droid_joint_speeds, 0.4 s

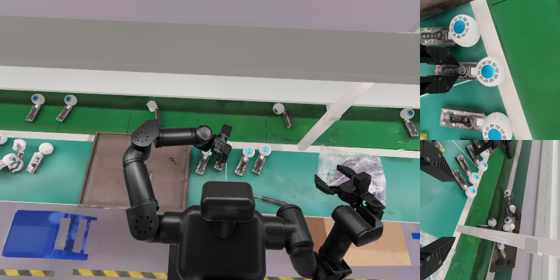R joints 26 -21 -75 -153 0 73 97, 265 -445 270, 73 34 -59, 40 -91 -2, 108. L joints -90 24 -108 -98 160 30 68, 371 -12 48, 0 0 -100, -34 -94 0, 17. Camera -33 44 1276, 39 0 -92, 3 -100 1

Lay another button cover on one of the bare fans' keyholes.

[0.00, 0.00, 0.00, 0.00, 0.00, 0.00, 0.00, 0.00, 0.02, -0.01, -0.01, 0.01, -0.02, -0.01, -0.01, 0.96]
